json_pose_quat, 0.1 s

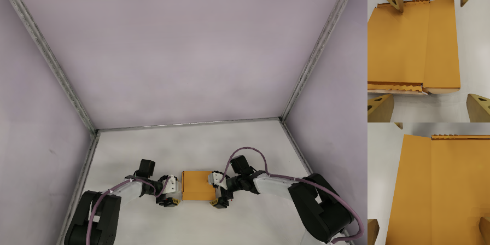R 303 -55 53, 6 79 -61, 100 -7 1, 90. L 307 93 60, 3 -79 -61, -99 4 -11, 64. Camera -41 63 884, 68 -2 -73, -7 -100 -3
{"right": {"position": [0.303, -0.055, 0.053], "rotation": [0.297, -0.656, -0.614, -0.323], "gripper": 0.090}, "left": {"position": [0.307, 0.093, 0.060], "rotation": [0.282, 0.606, -0.663, 0.337], "gripper": 0.064}}

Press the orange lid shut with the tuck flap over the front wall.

{"right": {"position": [0.301, -0.058, 0.050], "rotation": [0.296, -0.664, -0.611, -0.314]}, "left": {"position": [0.324, 0.075, 0.076], "rotation": [0.224, 0.540, -0.715, 0.384]}}
